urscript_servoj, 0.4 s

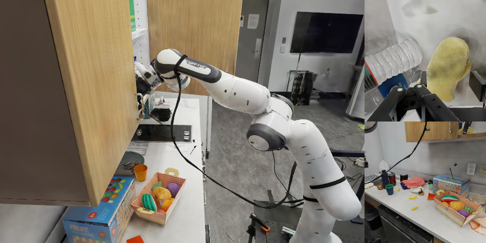R joints 13 33 -43 -60 72 112 -138, 831 -49 555, 66 49 -57, -64 -3 -77, 60. Camera 360 767 925, 20 -88 -43, -97 -22 0
servoj([0.2252, 0.5742, -0.7452, -1.0471, 1.2553, 1.9560, -2.4086])
rq_move(83)

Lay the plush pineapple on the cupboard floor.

servoj([0.2245, 0.5575, -0.7511, -1.0582, 1.2479, 1.9442, -2.4096])
rq_move(81)
